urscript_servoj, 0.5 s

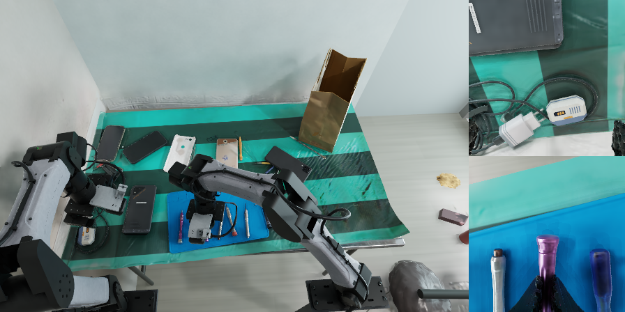R joints 56 136 114 -77 -15 -116, 196 67 26, -30 2 -95, 15 99 -3, 9. L joints 9 81 69 -78 0 109, 225 350 137, -2 0 -100, -98 18 2, 93. Camera -109 5 864, 56 -3 -83, -6 -100 0
servoj([0.9829, 2.3771, 1.9904, -1.3395, -0.2614, -2.0265]) # right
rq_move(231) # right
servoj([0.1658, 1.4174, 1.2017, -1.3667, 0.0050, 1.9058]) # left
rq_move(1) # left

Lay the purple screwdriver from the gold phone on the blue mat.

servoj([0.9893, 2.3724, 1.9861, -1.3413, -0.2924, -2.0339]) # right
rq_move(255) # right
